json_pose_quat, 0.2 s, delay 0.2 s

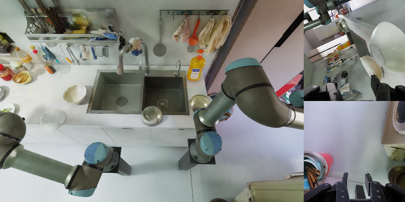R 111 -807 351, 0 0 -100, -100 -7 0, 33. L 267 842 330, 35 -93 -12, 37 26 -89, 56. Camera -187 15 1229, 50 -3 -87, -8 -100 -2
{"right": {"position": [0.111, -0.807, 0.351], "rotation": [0.001, 0.732, -0.681, -0.001], "gripper": 0.033}, "left": {"position": [0.267, 0.842, 0.330], "rotation": [0.264, 0.035, 0.748, -0.608], "gripper": 0.056}}

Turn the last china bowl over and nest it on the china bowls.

{"right": {"gripper": 0.032}, "left": {"position": [0.241, 0.823, 0.252], "rotation": [0.321, -0.139, 0.628, -0.695]}}
